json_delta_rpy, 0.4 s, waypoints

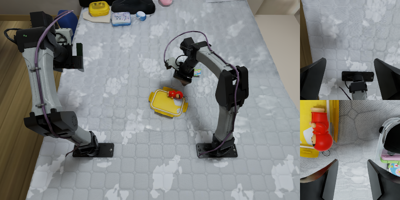R 374 -167 94, 3 27 -96, 98 -20 -2, 53. L 279 363 313, 46 2 -89, 2 -100 -1, 87. Camera -169 36 889, 46 -1 -89, 0 -100 1

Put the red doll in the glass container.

{"right": {"position": {"x": -42.8, "y": 49.9, "z": 15.0}, "rotation": {"roll": 4.9, "pitch": -2.1, "yaw": 0.8}, "grip": 0.59}, "left": {"position": {"x": -0.1, "y": -0.2, "z": 0.1}}}
